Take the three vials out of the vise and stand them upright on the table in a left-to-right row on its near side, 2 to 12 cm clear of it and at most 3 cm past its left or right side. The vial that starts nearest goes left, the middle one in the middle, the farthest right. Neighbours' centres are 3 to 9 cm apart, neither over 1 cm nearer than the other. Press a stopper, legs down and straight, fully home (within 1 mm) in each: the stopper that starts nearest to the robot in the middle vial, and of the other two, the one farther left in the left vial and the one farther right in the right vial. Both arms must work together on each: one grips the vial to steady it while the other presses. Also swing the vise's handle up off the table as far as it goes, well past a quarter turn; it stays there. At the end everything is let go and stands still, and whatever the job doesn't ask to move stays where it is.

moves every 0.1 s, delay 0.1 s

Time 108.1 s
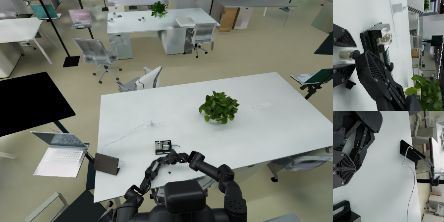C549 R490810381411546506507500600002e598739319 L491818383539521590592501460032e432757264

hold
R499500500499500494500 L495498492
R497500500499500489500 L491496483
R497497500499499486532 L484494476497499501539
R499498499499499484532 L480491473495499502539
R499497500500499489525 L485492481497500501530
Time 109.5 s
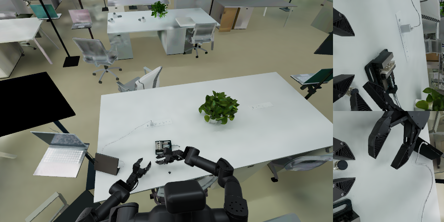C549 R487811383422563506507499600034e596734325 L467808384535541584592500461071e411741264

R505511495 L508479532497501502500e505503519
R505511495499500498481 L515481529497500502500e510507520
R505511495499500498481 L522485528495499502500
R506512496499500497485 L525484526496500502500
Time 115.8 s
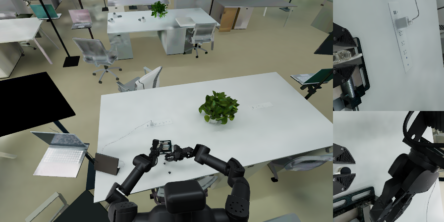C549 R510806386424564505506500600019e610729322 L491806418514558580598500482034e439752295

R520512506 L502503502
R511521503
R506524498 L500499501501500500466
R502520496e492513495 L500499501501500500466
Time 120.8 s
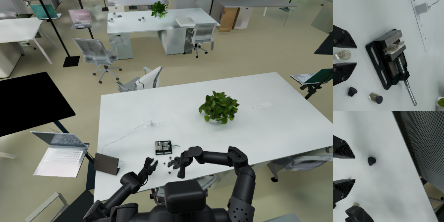C549 R516807367460591508409459504039e611706332 L485812383533555577592501460029e418748268

R502500505522450494500 L499519491514500493500
R502500503522450494500 L500518492514500492500
R502501495514467489500e480488509 L499517493514500492500
R502502484506485485500e478493508 L498516494514500493500
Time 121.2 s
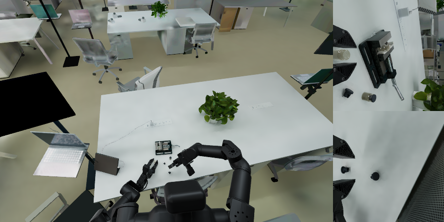C549 R517808367462592508428476435039e602698337 L485814383538531587592501460029e424752263

R495500487502494492500 L498513495507500496500
R496501490501494492500 L498510497500499499471
R502505490501494489500 L499501500500500500471
R498504489502494490500 L500500500500500500480
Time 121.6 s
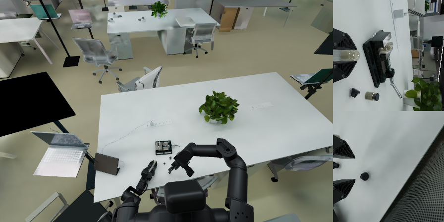C549 R517809361477597508435490425039e595696339 L485817382539521590592500460021e431757262

R500503495502496495500 L500501500500500500480
R500503496500497497500 L500501500500500500480
R501505496500498496500
R499505496501498496500
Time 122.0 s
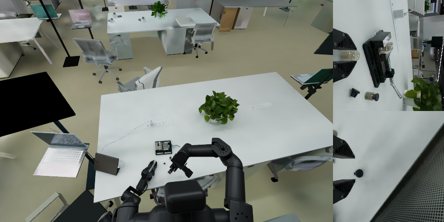C549 R517810359483598508437496422039e589696340 L485818382539521590592500460021e431757262

R500506496501498496500e494509500
R501506496500498496500e494510500
R498506495499498497500
R498504497
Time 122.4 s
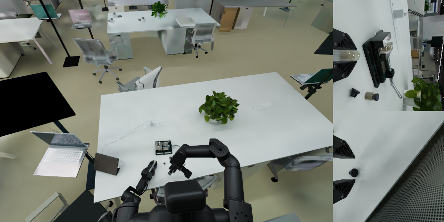C549 R518812358488599509439499421039e587698341 L485818382539521590592500460021e431757262

R499502499
hold
hold
hold
R499509499500501500490
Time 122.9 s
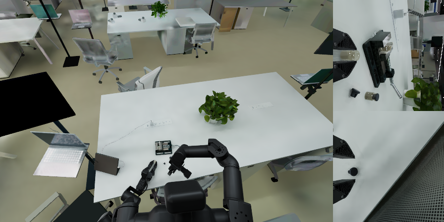C549 R517812357488599508440500420039e586698341 L485818382539521590592500460021e431757262

R499518499500503500490
R500515499500503500492
R501511499
R500509500
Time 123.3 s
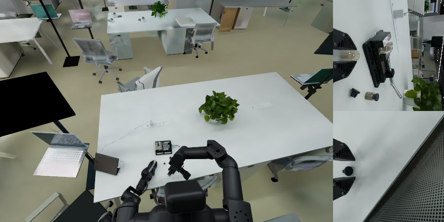C549 R517817357488599509437500422030e585702340 L485818382539521590592500460021e431757262

R500507499500500499470e500511498
R500503499500500499470e501508498
R498500500500500501479
R500500501500500501483
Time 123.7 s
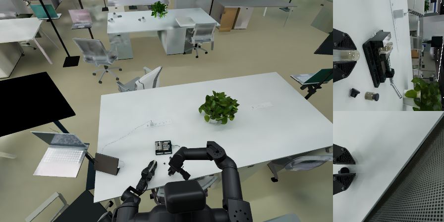C549 R517819357489599509437500422017e585704340 L485818382539521590592500460021e431757262

R499500501500500500484
R499500500500500500484
hold
hold
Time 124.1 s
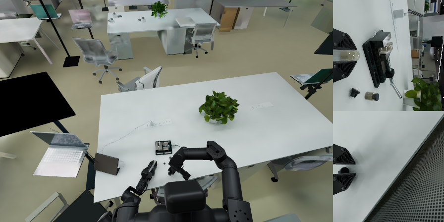C549 R517819357489599509437500422017e585704340 L485818382539521590592500460021e431757262

R500496500
R500491500
R500484501
R500479502
R500485503
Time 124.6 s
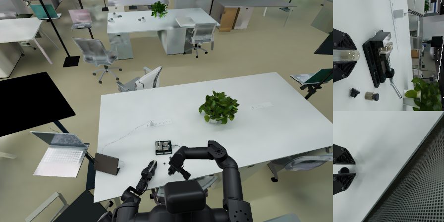C549 R517815356489599508437500422017e586702340 L485818382539521590592500460021e431757262

R500494503
Re503503499
Re503504499
hold
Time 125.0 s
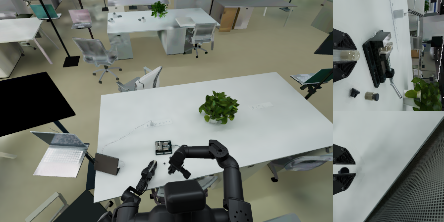C549 R517813357489599509438500422017e587701340 L485818382539521590592500460021e431757262

hold
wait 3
R494494505500503508490
R487489511500506515490
R485488514499508518490
